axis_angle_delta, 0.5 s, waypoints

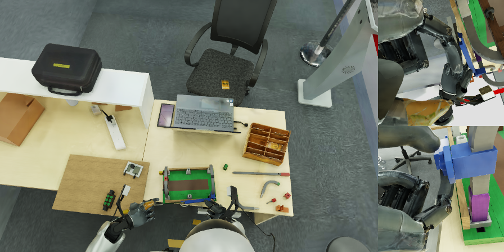R 315 -40 87, 49 87 -7, 31 -25 -92, 13, tips 29 114 122, 18 135 132, 2 107 74, -19 110 78, -39 109 74. L 284 192 177, 24 -85 47, -34 38 86, 36, tips 55 -109 117, 59 -152 129, 28 -105 68, 7 -114 72, -12 -119 68. Camera 74 43 1320, 46 1 -89, 5 -100 1

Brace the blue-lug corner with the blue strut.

right position: 0.0 -0.2 0.1; rotation: 0.85 0.43 0.30 2.0; gripper: 0.7; thumb: 0.0 0.0 0.0; index: 0.0 0.0 0.0; ring: 0.0 0.0 0.0
left position: 0.0 0.0 0.0; rotation: 0.63 0.57 -0.53 0.1; gripper: 4.0; thumb: 0.0 0.0 0.0; index: 0.0 0.1 0.0; ring: 0.0 0.0 0.0
